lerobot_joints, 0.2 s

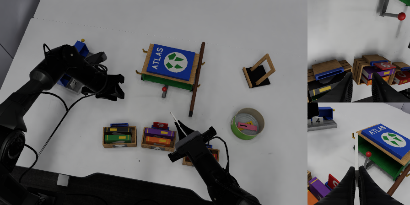R joints 44 84 -22 10 -39 -19, 285 -64 182, 75 59 -30, 65 -73 19, 2. L joints -9 103 -78 -34 67 -7, 352 138 163, 1 -53 -85, 20 -83 52, 22. Camera 30 -37 944, 38 7 -92, 19 -98 0
{"right_j1.pos": 43.8, "right_j2.pos": 83.7, "right_j3.pos": -22.4, "right_j4.pos": 10.0, "right_j5.pos": -39.4, "right_j6.pos": -18.5, "right_grip.pos": 2, "left_j1.pos": -8.9, "left_j2.pos": 103.4, "left_j3.pos": -78.4, "left_j4.pos": -34.5, "left_j5.pos": 66.6, "left_j6.pos": -6.6, "left_grip.pos": 22}

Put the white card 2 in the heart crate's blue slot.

{"right_j1.pos": 41.5, "right_j2.pos": 84.2, "right_j3.pos": -24.6, "right_j4.pos": 10.8, "right_j5.pos": -34.6, "right_j6.pos": -12.4, "right_grip.pos": 0, "left_j1.pos": -6.4, "left_j2.pos": 107.1, "left_j3.pos": -82.3, "left_j4.pos": -26.9, "left_j5.pos": 67.3, "left_j6.pos": -1.1, "left_grip.pos": 23}
